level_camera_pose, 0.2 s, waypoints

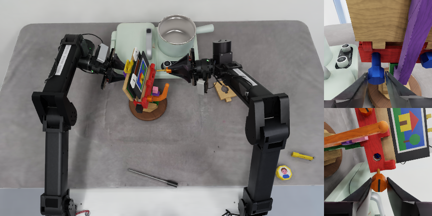R 39 711 480, -98 18 2, -17 -96 21, 22. L -118 733 476, 95 28 -14, -15 2 -99, 24. Camera 873, 0 91 42, 100 0 0
R510678370402518502483404521022 L470683369595528486485502401024

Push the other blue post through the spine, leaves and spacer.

R507678370402518500483404523015 L469684369596526493492503400019
